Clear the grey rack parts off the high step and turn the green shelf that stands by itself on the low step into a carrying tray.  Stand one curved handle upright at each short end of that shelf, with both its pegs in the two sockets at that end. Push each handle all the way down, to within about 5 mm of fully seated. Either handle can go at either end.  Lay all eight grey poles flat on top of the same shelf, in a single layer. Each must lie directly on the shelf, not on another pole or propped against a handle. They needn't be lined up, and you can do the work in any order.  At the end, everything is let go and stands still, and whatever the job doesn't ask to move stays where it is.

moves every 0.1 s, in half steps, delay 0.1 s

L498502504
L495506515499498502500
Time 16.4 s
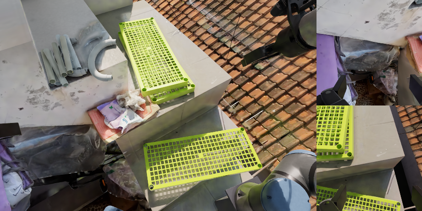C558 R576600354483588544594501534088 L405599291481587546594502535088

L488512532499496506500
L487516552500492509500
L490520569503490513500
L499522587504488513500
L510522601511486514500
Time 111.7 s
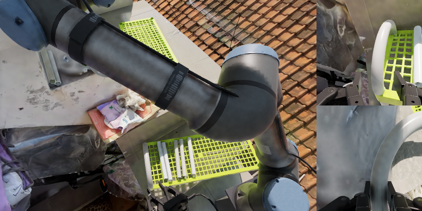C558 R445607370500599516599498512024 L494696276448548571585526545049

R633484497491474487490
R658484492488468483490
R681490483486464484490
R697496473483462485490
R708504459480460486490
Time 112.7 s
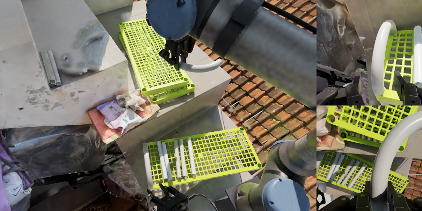C558 R528610354518598495575489565024 L494696276448548571585526545049

R646542428479470496490
R619540437483476498490
R588532450487482500490
R554522469492490498490
R523510485
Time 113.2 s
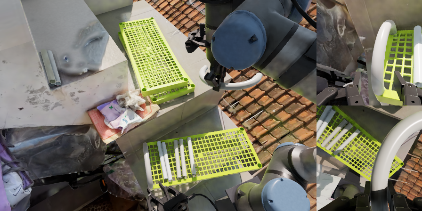C558 R553618341522597487562497578024 L494696276448548571585526545049

R506502496
hold
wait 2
R504504500497500501490
R513518502491500500490
R528538503482502500490
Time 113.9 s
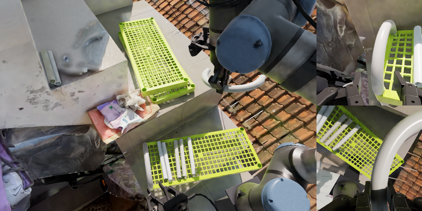C558 R555619340522596485562499579024 L494696276448548571585526545049

R540560504471504499490
R557576502462508501490
R568590498453510505490
R578598492446516513490
R583604486444520523490
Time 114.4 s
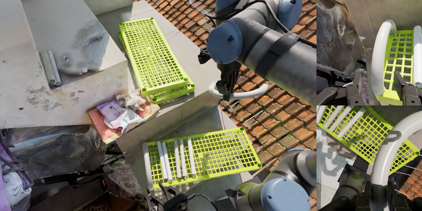C558 R568636340517588455566524571024 L494696276448548571585526545049

R589606479442526531490
R588604472444530541490
R586600467448538550490
R581594462455546558490
R577588462462554562490
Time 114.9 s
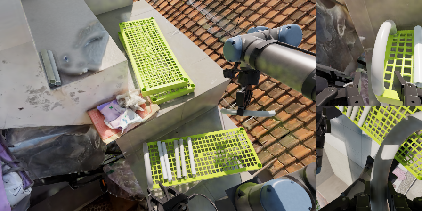C558 R588659334475560424563570534024 L494696276448548571585526545049

R570580463472560564490
R564574467481564564490
R560568470490568560490
R555562474497570555490
R552556477503570548490
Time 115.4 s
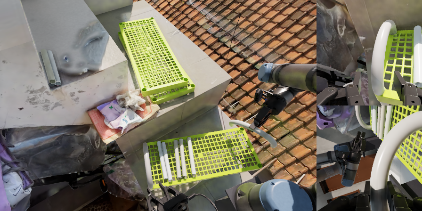C558 R602676326419523446528596499024 L494696276448548571585526545049

R547550481506568541490
R544544484508562533490
R538538486510556525490
R531532487509546518490
R523524489505534512490
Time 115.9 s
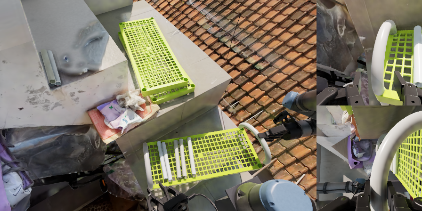C558 R612685323400501491502600499024 L494696276448548571585526545049

R514516494503520508490
R507508499501510503490
hold
hold
hold
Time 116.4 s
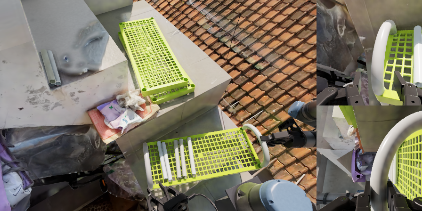C558 R614687322400499500499600500024 L494696276448548571585526545049

hold
L515500505498504495500
L560498519490514484500
L617486534482528473500
L657468543481540466500
L659450539485542468500
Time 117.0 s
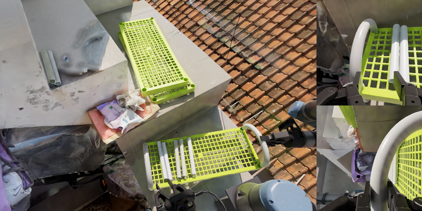C558 R614687322400499500499600500024 L511694281466560572594516530049

L618454528492532476500
L558472513496516489500
L513494504
hold
hold
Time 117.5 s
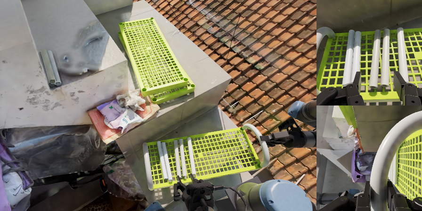C558 R614687322400499500499600500024 L526688284483566574598508516049

hold
L504502502
L515510505496506500500
L532520512490514502500
L551530519483524503500
L568536525479530501500
L582542528478536500500
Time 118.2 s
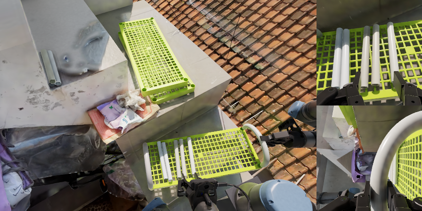C558 R614687322400499500499600500024 L534693287492572569600509502049

L594542531478542500500
L603542536478550500500
L610536539479556496500
L614530541483560494500
L615522542488562492500
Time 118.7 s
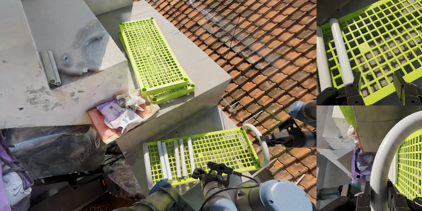C558 R614687322400499500499600500024 L558702295518582554592505462049

L610514544494562490500
L606508544499562488500
L597500542503560486500
L589492540508558484500
L575486538511554483500
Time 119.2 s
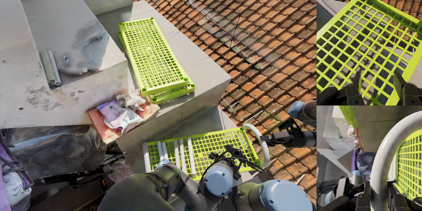C558 R614687322400499500499600500024 L582703305548579537564497423049

L564484534513550484500
L552484530512542486500
L541486525511534487500
L529488519509524491500
L517492511505514494500
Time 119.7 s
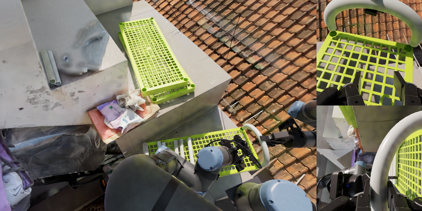C558 R614687322400499500499600500024 L593699311567570525536499407049

L506496505504506497500
hold
hold
hold
hold
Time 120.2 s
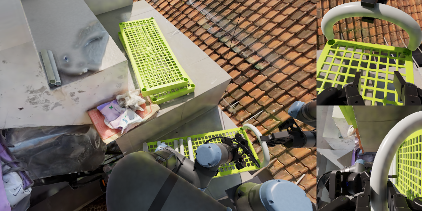C558 R614688322400499500499600500024 L594699312568569525534500406049

R499508502
R499526506
R498536508501500498490
R499526506
R498508504
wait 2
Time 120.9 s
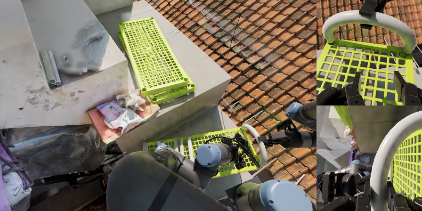C558 R614692323400500500500600501024 L594699312568569525534500406049

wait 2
R499504497
R499506497
R501506498
R500506500
R500504500
R500506500
R500506500
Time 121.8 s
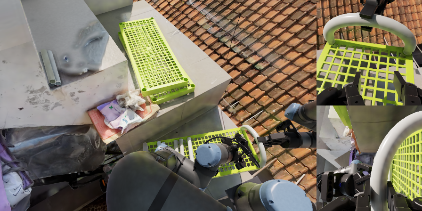C558 R614693323400500500500600500024 L594699312568569525534500406049

R500506500
hold
hold
hold
hold
R502500501
hold
hold
R500502500
hold
R500504500
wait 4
R500502500
R500504500
R500504500
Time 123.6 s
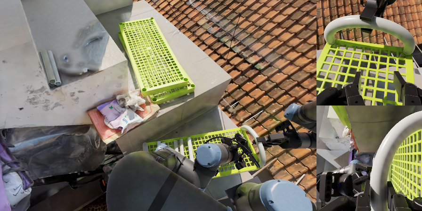C558 R614694323400500500500600500024 L594699312568569525534500406049

R500504500
R500504500
R500506500
R500504500
R500504500
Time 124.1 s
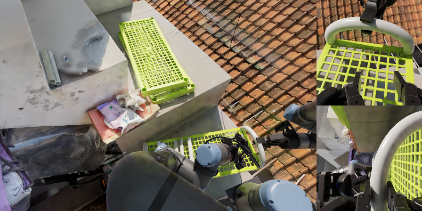C558 R614695323400500500500600500024 L594699312568569525534500406049

R500504500
R500504500
R500504500
R500504500
hold
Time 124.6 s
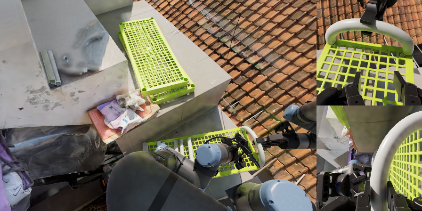C558 R614696323400500500500600500024 L594699312568569525534500406049

hold
hold
hold
R500500500500498500525
R500500500500498500525
R500500500500500500525
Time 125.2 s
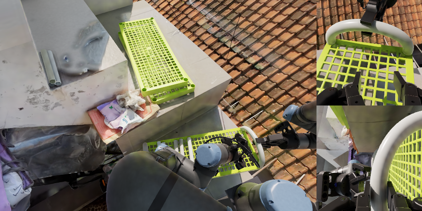C558 R614696323400500499500600501031 L594699312568569525534500406049

R500500500500500500517
hold
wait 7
R509498500
R515494501
R520494501
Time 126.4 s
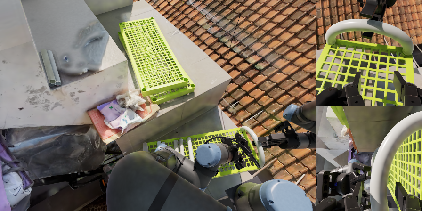C558 R615696323400500499500600501049 L594699312568569525534500406049

R518494500
R516496499
R513496500
R513496500
R513496500
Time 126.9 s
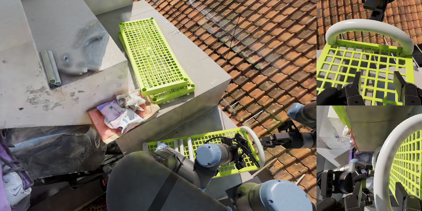C558 R618695323400500499500600501049 L594699312568569525534500406049

R512498499
R509498500
R509498500
R507498499
R507498499
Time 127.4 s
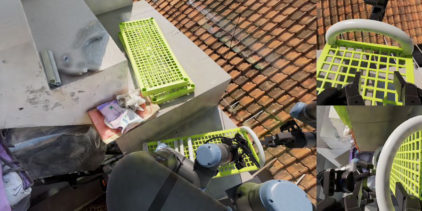C558 R621694323400500499500600501049 L594699312568569525534500406049

R507498499
R506498501
R504500500
R504500500
R507498499
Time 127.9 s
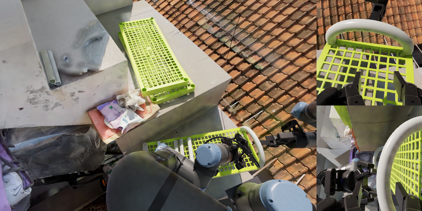C558 R622694323400500499500600501049 L594699312568569525534500406049

R507498499
R506498501
R504500500
R504498500
R505498498
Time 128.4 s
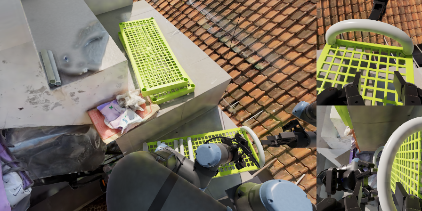C558 R623693323400500499500600501049 L594699312568569525534500406049

R504498500
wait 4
L492492503500498500500
L470470514502494501500
L439438528504486502500
L404406539505478503500
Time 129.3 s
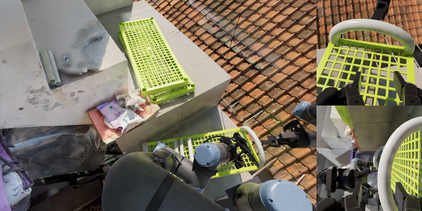C558 R623693323400500499500600501049 L589694314567569527537501407049

L373386539507472504500
L347376533509468504500
L329374520509464504500
L318382501508462506500
L316394484508460506500
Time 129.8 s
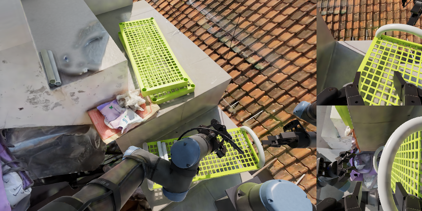C558 R623693323400500499500600501049 L555668320555569547559508420049

L319414468510462507500
L332434456510462507500
L349452449508464506500
L372468447506468505500
L394482452505474503500
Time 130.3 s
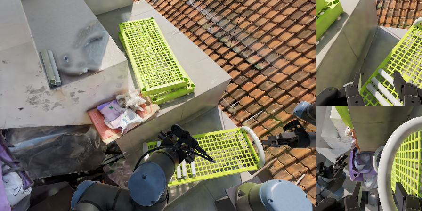C558 R623693323400500499500600501049 L518653310534568565579516441049

L423492462505480503500
L454498475504488502500
L481500488501494503500
L495500497
hold
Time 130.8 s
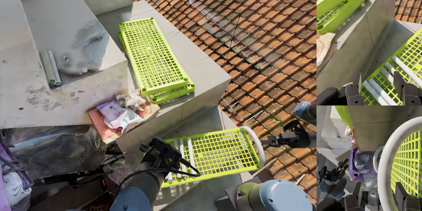C558 R623693323400500499500600501049 L507653305527567569584519449049

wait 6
R500500509502498496500
R501496534506488487500
R497488572513476473500
R489472615520464461500
R470450653528458449500
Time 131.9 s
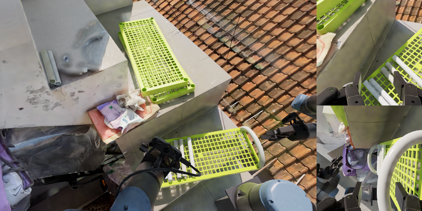C558 R623691334402514488513599508049 L507652305527567569584519449049

R445420687537454445500
R408384707547456443500
R369344712555460445500
R404388633538476465500
R380364619541480471500
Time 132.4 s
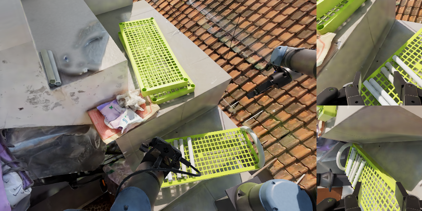C558 R602665378424560473543576548049 L507652305527567569584519449049

R348328612547480477500
R362344597543482481500
R362340565541488489500
R352326545543490495500
R366344536537490494500
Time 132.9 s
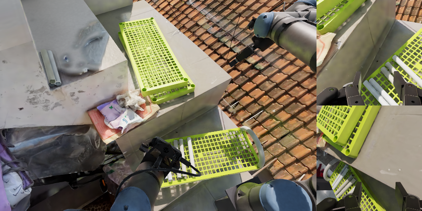C558 R571630396435575487544550574049 L507652305527567569584519449049

R393366513530492499500
R410386502524494501500
R407382498525494504500
R462448496511498501500
R489486499
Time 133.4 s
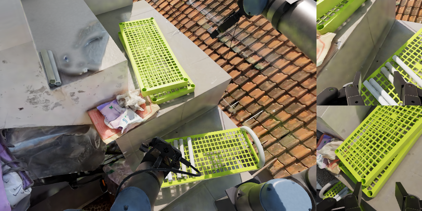C558 R552606397435576498540536584049 L507652305527567569584519449049

hold
hold
hold
R480496513502500501500
R422492544506496501500
R335486583512492504500
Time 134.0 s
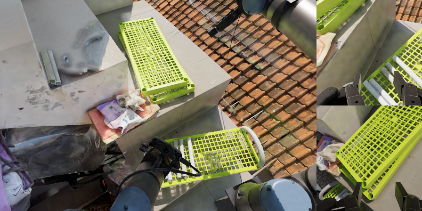C558 R547604400435576499540535585049 L507652305527567569584519449049

R242486604516488508500
R309492570510492507500
R259496554510490512500
R189498532512488517500
R221498521511488514500
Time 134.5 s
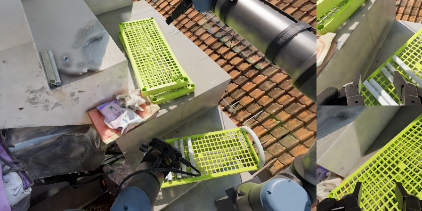C558 R491601417429570501529528591049 L507652305527567569584519449049

R212508481507488517500
R176512436505486521500
R214510437505486521500
R250516411502488519500
R263520388499488520500
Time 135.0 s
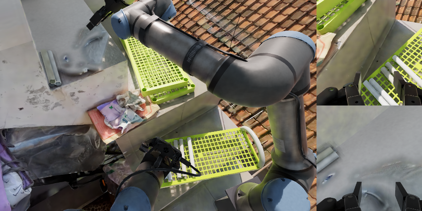C558 R431602408420560498517527595049 L507652305527567569584519449049

R291516395498490517500
R360518414498492513500
R413512441498494508500
R427510450499494506500
R481508488
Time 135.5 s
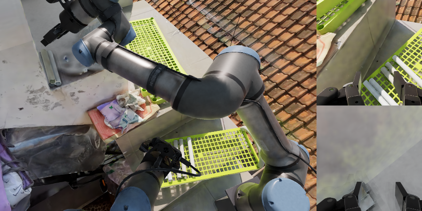C558 R394605387414550491507529595049 L507652305527567569584519449049

R497506501
R499506502
R500506500
R500506500
R500506500
R500504500
hold
